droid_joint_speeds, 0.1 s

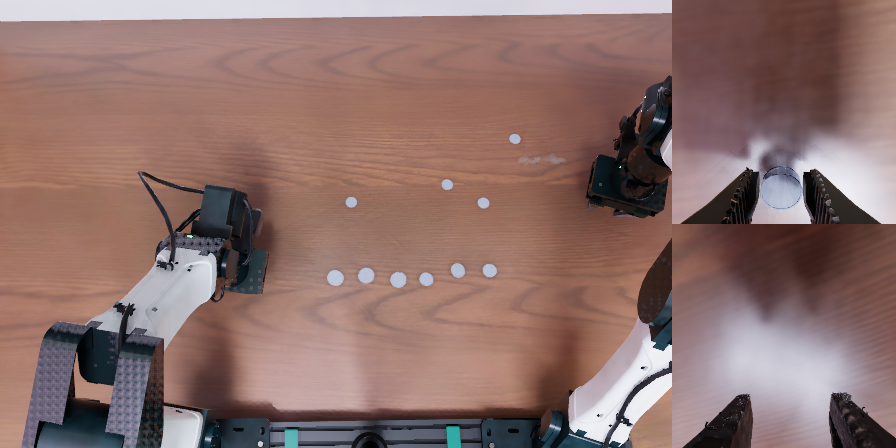R joints -18 118 86 -60 0 0, 358 -370 55, -2 0 -100, -31 -95 0, 38. L joints -10 89 39 -29 1 0, 261 209 24, 19 -3 -98, -16 -99 0, 18. Camera 30 25 906, 33 4 -94, 0 -100 -4

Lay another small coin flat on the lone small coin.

[0.00, 0.00, 0.00, 0.00, 0.00, 0.00, 0.60, -0.01, 0.03, 0.03, -0.03, 0.00, 0.00, 0.96]
